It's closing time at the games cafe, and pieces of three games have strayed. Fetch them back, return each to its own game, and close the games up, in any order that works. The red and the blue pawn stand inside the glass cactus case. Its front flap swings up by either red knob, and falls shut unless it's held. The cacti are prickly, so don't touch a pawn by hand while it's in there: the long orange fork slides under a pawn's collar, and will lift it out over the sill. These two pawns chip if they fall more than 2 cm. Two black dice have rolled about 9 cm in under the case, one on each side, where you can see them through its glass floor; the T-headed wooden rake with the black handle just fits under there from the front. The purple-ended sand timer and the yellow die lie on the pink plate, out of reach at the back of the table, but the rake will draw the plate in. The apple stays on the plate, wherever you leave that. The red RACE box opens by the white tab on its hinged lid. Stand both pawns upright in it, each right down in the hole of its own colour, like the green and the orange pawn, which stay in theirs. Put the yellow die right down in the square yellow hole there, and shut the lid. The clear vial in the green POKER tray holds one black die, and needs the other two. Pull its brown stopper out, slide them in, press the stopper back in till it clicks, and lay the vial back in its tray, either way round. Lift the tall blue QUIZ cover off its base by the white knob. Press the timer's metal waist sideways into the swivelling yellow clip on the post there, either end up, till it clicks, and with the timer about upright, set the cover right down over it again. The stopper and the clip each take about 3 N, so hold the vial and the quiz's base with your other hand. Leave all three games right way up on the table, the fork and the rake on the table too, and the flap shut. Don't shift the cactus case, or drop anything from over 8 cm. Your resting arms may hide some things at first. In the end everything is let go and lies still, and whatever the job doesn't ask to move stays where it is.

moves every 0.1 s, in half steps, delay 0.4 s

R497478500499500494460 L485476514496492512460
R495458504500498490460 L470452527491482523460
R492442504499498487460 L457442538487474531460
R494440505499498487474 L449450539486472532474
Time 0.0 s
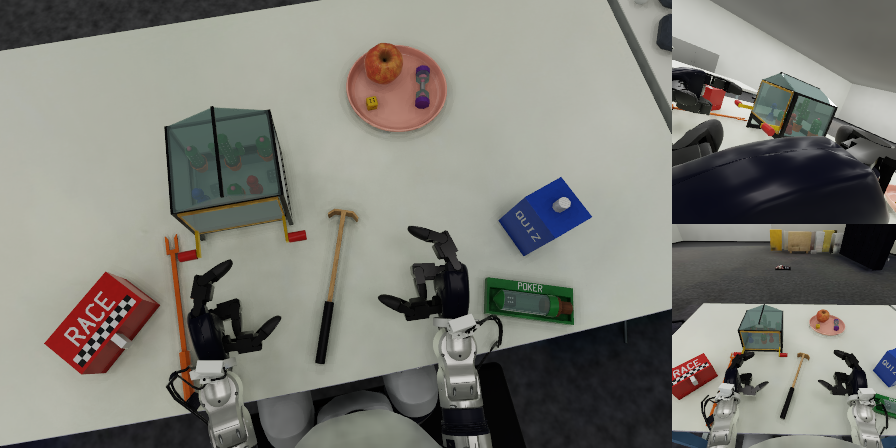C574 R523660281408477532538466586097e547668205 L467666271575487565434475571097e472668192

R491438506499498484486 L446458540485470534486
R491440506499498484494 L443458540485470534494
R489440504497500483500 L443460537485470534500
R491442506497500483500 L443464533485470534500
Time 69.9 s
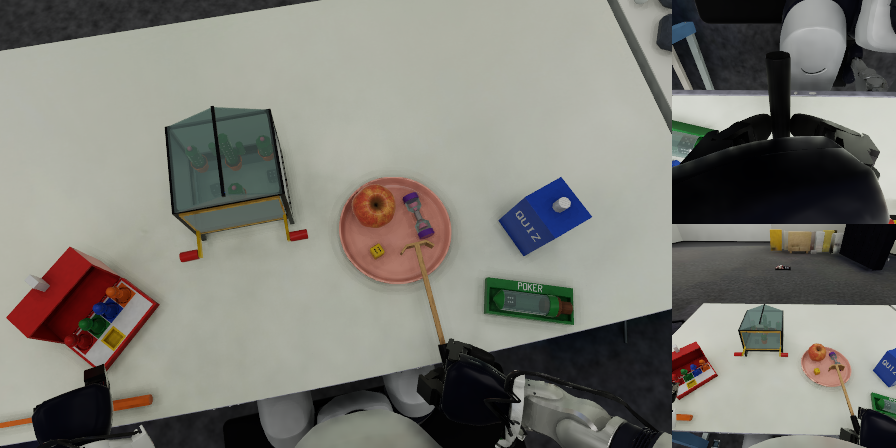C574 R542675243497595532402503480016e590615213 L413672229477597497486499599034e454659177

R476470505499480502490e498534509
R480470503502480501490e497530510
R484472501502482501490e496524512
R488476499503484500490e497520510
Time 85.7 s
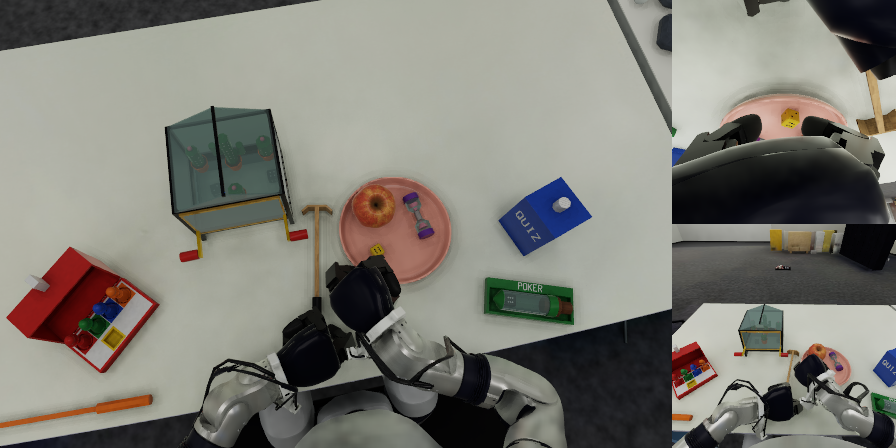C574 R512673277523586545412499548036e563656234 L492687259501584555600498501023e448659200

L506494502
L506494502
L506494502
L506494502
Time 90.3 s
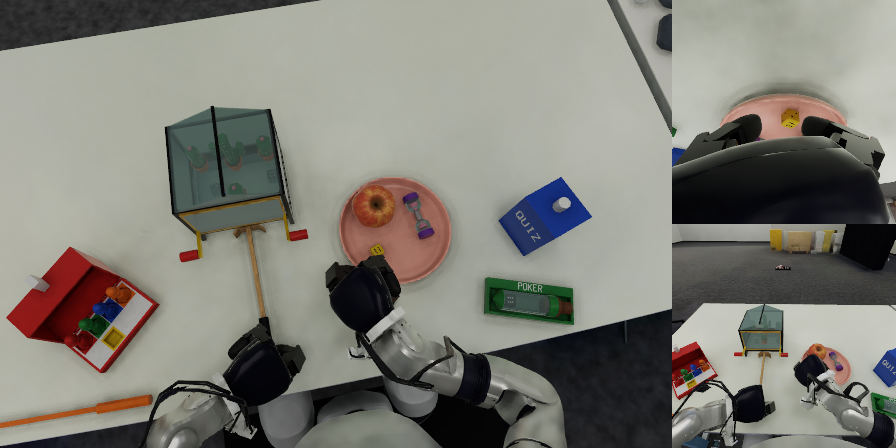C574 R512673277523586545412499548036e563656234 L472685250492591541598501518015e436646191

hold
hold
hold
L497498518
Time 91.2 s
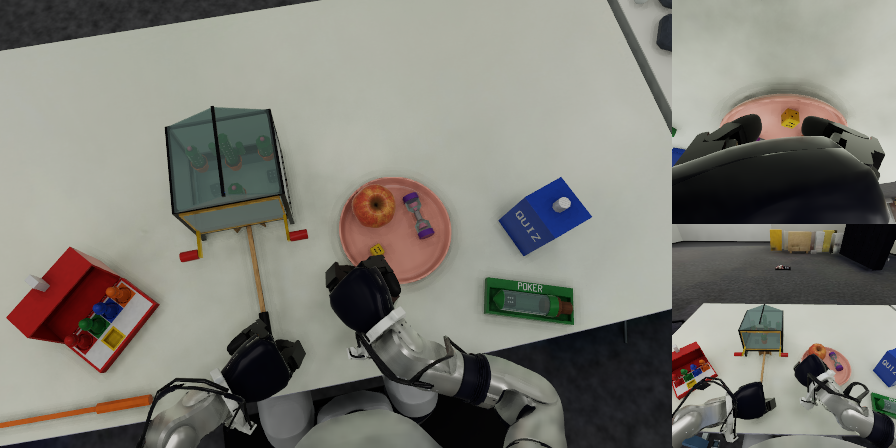C574 R512673277523586545412499548036e563656234 L472684254493589544598499518015e436647192

L489510539493500500490
L489508539493500500490
L486508539
L488506541
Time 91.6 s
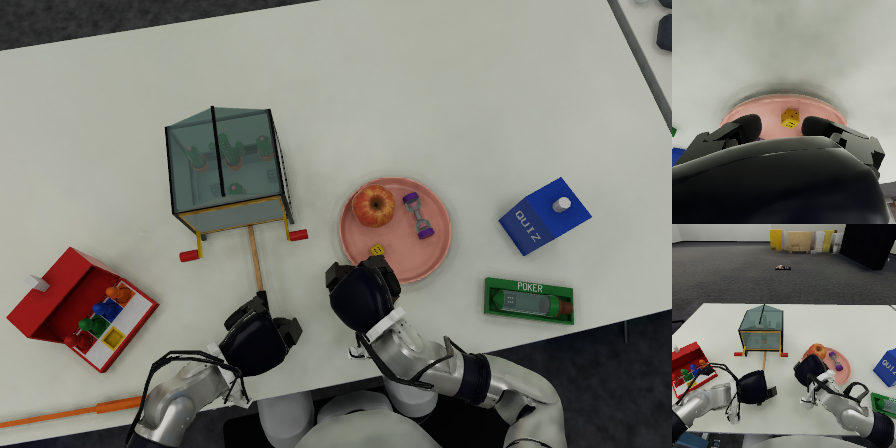C574 R512673277523586545412499548036e563656234 L470683262493590544598498518015e437648200

L486508542
L484508543496500502490
L484508543
L484506543495502504490
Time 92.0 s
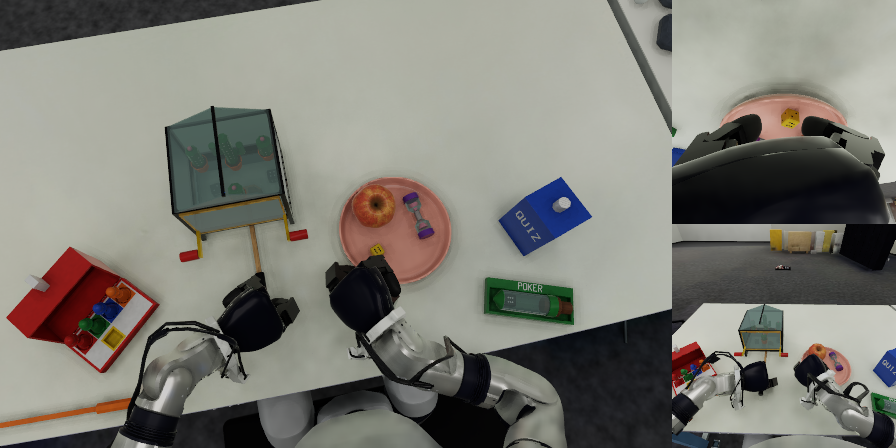C574 R512673277523586545412499548036e563656234 L469683270495590542598498517015e438648208

L495506526495504504490
L507506510495504504490
L518506503496504502490
L522502507498506503490
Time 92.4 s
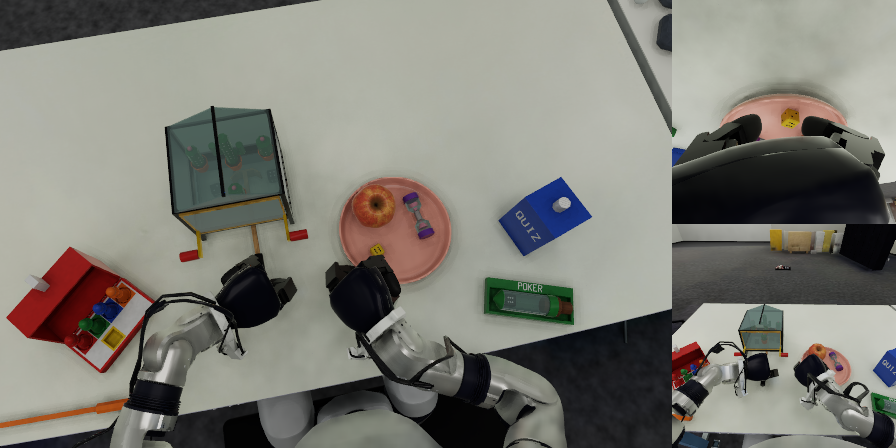C574 R512673277523586545412499548036e563656234 L468683278496591542599497517015e440647215

L522500507499506502490
L521500505498506503490
L513500489
L507500470
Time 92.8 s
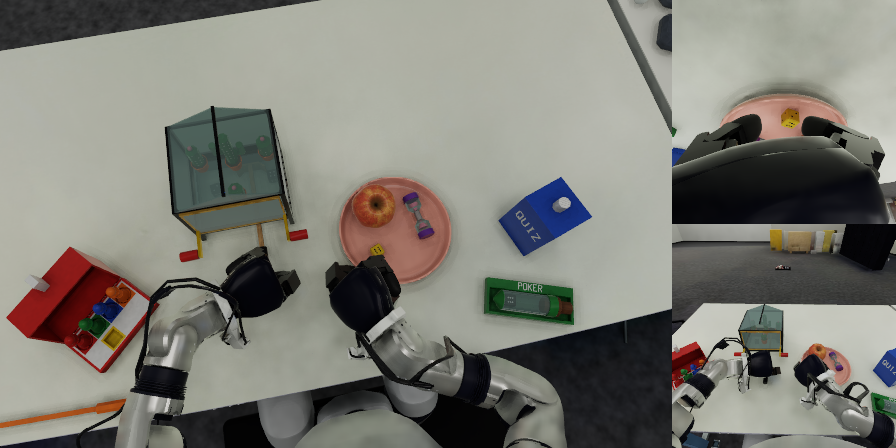C574 R512673277523586545412499548036e563656234 L470684280497592540599497514015e442646219

L505496459
L505492459
L504492461500500500490
L504490461
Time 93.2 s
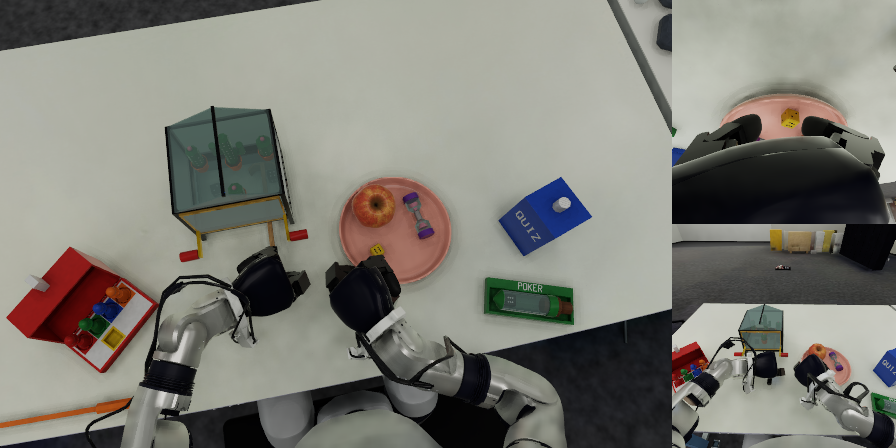C574 R512673277523586545412499548036e563656234 L474685279497592539599498511015e443647220

L504492461
L504492461
L504492461500500500490
L505494459
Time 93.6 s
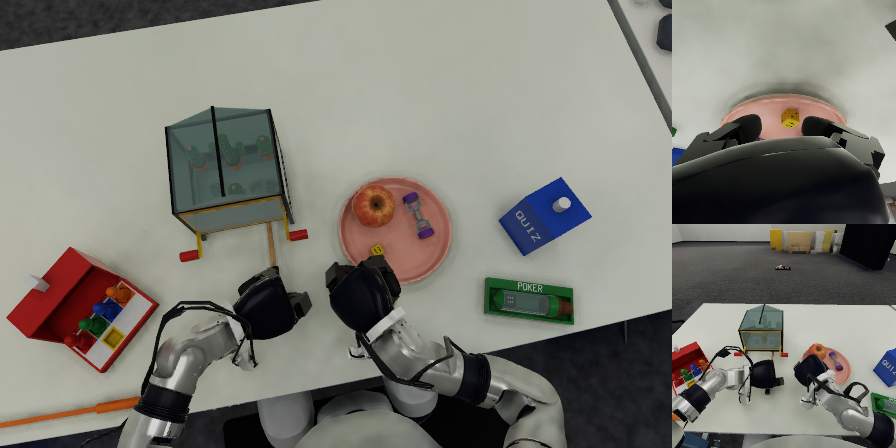C574 R512673277523586545412499548036e563656234 L474685271497593537599499511015e440649212

L504494458
L504496458499500502490
L501496458499502502490
L499496457
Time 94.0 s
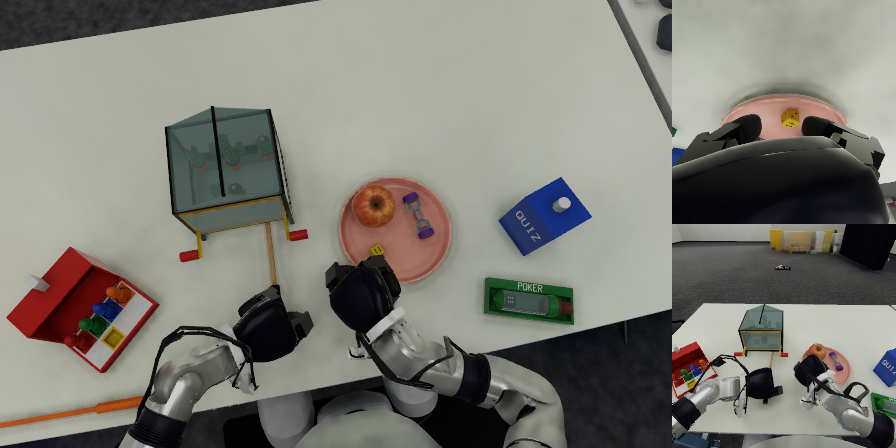C574 R512673277523586545412499548036e563656234 L475685263498593537599498511015e438649205

L498496456499504502490
L498496456499506502490
L498498456499508502490
L498500456499506502490
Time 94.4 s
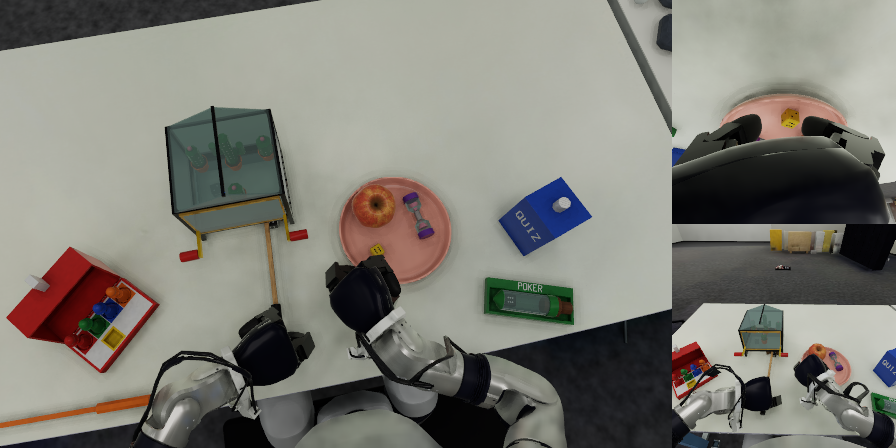C574 R512673277523586545412499548036e563656234 L476685255498593535599498511015e437648198

L498500456499506502490
L496500455499506502490
L496502455499508502490
L496502455499508502490
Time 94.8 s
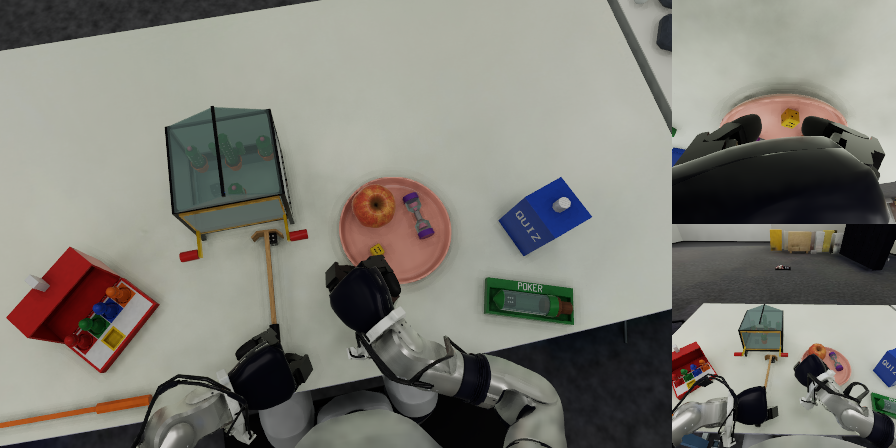C574 R512673277523586545412499548036e563656234 L475684246499594534600498508015e435645192

L496484475
L496464495
L497462518500492500490
L493472530498484499490
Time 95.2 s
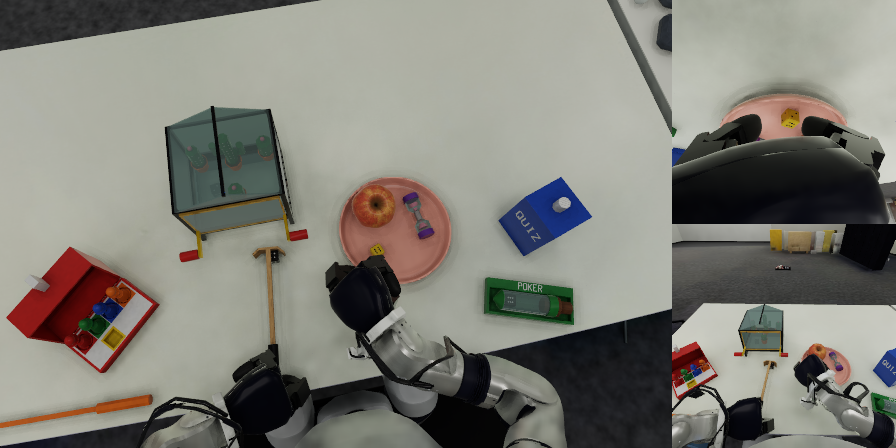C574 R512673277523586545412499548036e563656234 L475684238500594533600498504015e434641187

L491494536496478499490
L488510536494476498490
L491526523493484500490
L491534508492492501490
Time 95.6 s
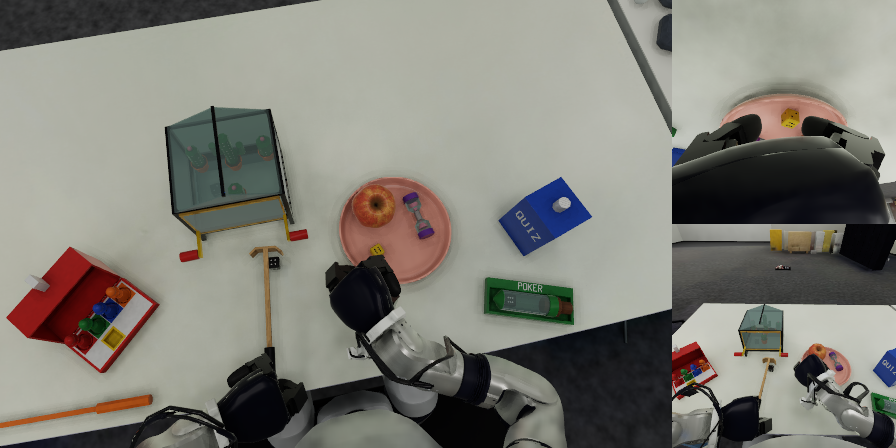C574 R512673277523586545412499548036e563656234 L474679239499594535600499505015e433637186

L492536501490496503490
L493538500492498504490
L495526504493500502490
L494516508
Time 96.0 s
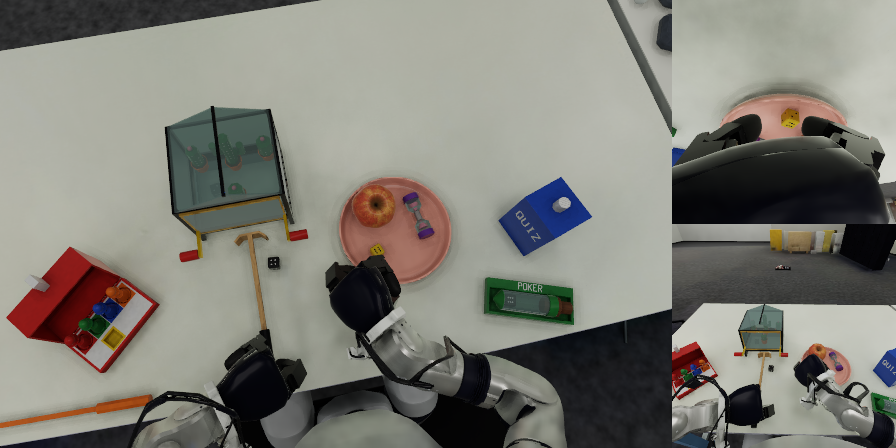C574 R512673277523586545412499548036e563656234 L473679245498594533599497516015e433641189

L492508511
L494508511
L496506505
L496506505494500498490
